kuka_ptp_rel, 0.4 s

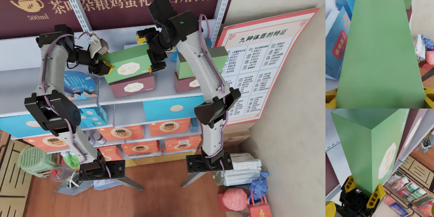R joints 29 110 138 -82 -18 97, 353 5 609, 34 55 -76, -77 -30 -56, 94. L joints 6 107 112 -80 53 74, 395 161 539, 24 -78 -58, -96 -27 -4, 56. Camera -141 -37 1093, 47 -2 -88, -7 -100 -2

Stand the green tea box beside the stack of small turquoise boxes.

L: PTP_REL {A1 -0.22, A2 -0.09, A3 0.51, A4 0.07, A5 -0.39, A6 -0.61}
L: GRIP(14.2)
